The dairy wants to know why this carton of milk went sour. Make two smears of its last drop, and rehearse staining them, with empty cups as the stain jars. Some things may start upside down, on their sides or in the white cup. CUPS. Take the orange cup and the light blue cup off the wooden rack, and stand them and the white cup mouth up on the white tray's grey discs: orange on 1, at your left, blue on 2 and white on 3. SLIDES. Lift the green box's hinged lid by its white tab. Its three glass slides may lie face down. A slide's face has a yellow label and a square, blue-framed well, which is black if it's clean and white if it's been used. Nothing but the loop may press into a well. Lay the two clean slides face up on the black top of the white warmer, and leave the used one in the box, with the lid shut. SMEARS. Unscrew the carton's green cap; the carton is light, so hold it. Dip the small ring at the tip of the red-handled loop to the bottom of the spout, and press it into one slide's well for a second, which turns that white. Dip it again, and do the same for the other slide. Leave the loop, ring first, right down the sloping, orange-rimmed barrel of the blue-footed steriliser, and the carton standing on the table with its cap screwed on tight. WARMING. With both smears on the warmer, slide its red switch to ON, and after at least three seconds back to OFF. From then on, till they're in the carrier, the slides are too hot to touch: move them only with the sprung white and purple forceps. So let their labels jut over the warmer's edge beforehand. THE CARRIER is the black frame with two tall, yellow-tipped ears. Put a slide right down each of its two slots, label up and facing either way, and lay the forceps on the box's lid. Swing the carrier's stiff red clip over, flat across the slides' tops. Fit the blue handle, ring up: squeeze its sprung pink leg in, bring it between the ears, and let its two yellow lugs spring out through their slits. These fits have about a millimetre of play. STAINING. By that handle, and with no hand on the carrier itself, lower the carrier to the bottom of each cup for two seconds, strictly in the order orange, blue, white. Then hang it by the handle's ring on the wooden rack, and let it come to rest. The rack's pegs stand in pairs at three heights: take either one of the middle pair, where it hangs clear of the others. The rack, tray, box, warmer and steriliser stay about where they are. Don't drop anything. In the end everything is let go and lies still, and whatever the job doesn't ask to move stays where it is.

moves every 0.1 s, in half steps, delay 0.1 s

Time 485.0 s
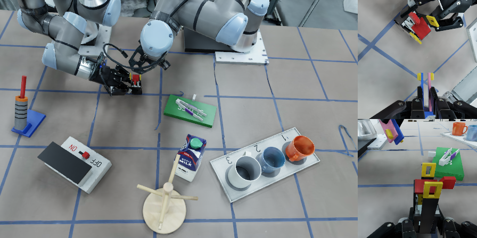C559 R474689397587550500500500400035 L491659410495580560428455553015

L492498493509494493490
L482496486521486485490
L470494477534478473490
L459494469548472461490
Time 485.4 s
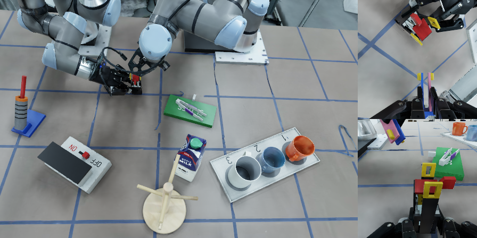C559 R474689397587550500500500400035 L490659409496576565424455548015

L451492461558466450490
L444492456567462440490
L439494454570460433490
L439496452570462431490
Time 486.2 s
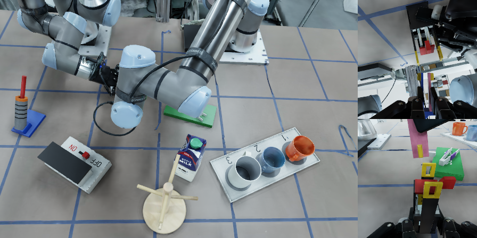C559 R474689397587550500500500400035 L477658399500537593401484506015

L479502483524490473490
L487502490515494484490
L493502495507498492490
L496502499
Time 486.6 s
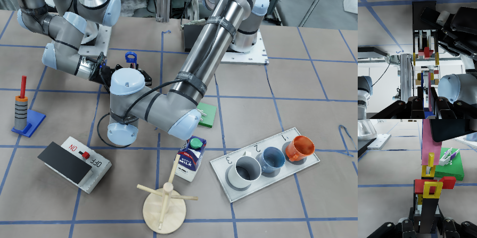C559 R474689397587550500500500400035 L474658397499525597400498500015

hold
hold
hold
hold
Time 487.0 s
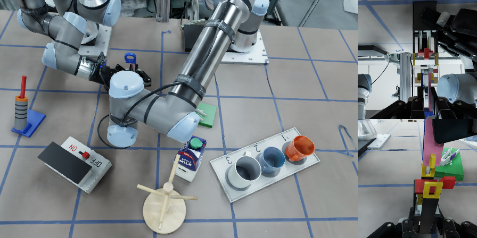C559 R474689397587550500500500400035 L474658396499523597400499499015

hold
L500506500
L501510498
L501514496502502501490
L501516496
L501516496
L501514496
L501512498
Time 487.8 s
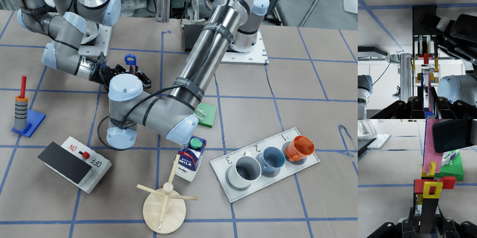C559 R474689397587550500500500400035 L474660396500523597400499500015

L501510498502502501490
L501510498
L501510498
L501508498
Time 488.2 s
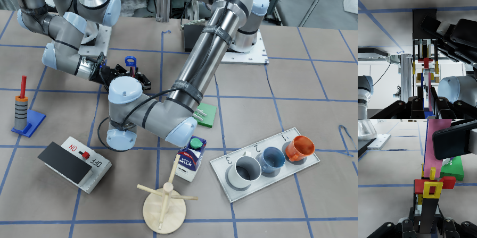C559 R474689397587550500500500400035 L474662396500522598400499501015

L500508500
L500508500
L500508500
L500510500
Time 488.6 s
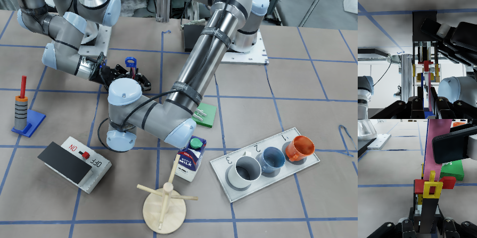C559 R474689397587550500500500400035 L474662396501522598400499501015

L502510501
L502510501
L502510501
L502510501
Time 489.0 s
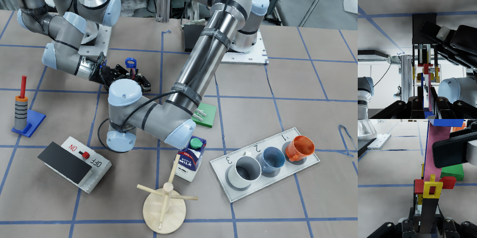C559 R474689397587550500500500400035 L474664396501522598400499501015

L502508501
L502506501
L502504501
hold
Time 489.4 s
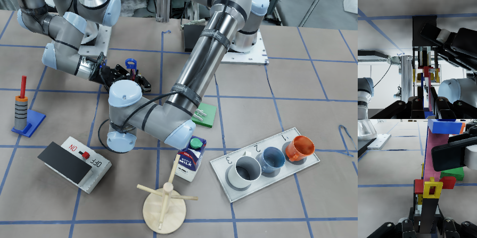C559 R474689397587550500500500400035 L474664396501522598400499501015

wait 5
L498502499
L498502499
L498502499
hold
hold
hold
hold
L500500500500500500528
L500500500500500500528
